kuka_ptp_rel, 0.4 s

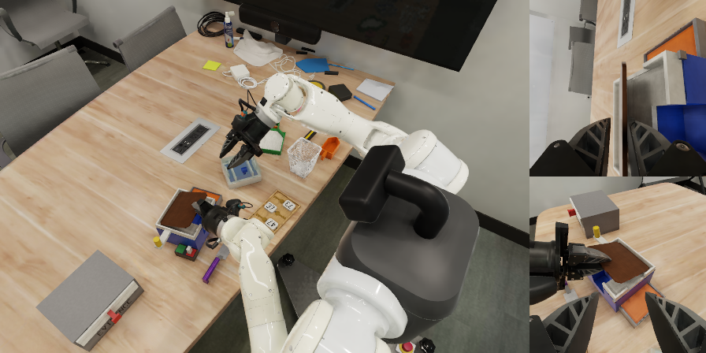R joints -62 -44 75 -100 13 43 68, 469 -153 237, 32 69 -65, 91 -42 0, 42. L joints 83 -80 -47 -102 75 39 -27, 499 -15 132, 92 -16 -37, -39 -10 -92, 14. Camera 31 322 956, 34 -52 -78, -83 -56 1

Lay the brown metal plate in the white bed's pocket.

R: GRIP(42.1)
L: PTP_REL {A1 1.64, A2 -0.48, A3 -0.03, A4 2.76, A5 -1.36, A6 -1.08, A7 4.50}
L: GRIP(13.8)
